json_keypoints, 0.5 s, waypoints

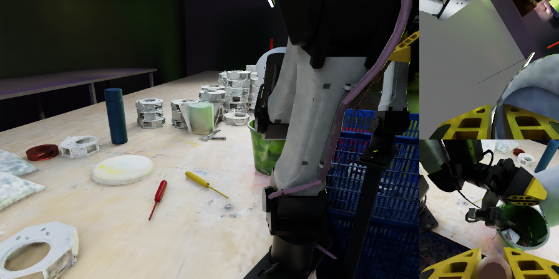R -11 -37 327, 66 63 -41, 74 -64 21, 17. L 156 0 274, 10 -96 28, 62 -16 -77, 8. Camera -124 629 342, 65 -68 -35, -72 -69 0
{"right": {"points": [-90.2, -112.8, 376.1, -24.9, -25.4, 322.8, 2.3, -48.8, 330.4]}, "left": {"points": [143.4, 114.5, 240.9, 164.5, -2.3, 263.4, 146.9, 2.1, 285.0]}}

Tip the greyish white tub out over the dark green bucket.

{"right": {"points": [-89.9, -112.4, 376.3, -19.0, -29.9, 324.4, -2.6, -44.2, 328.9]}, "left": {"points": [150.8, 97.9, 268.2, 184.2, -17.8, 265.1, 175.8, -18.9, 283.3]}}
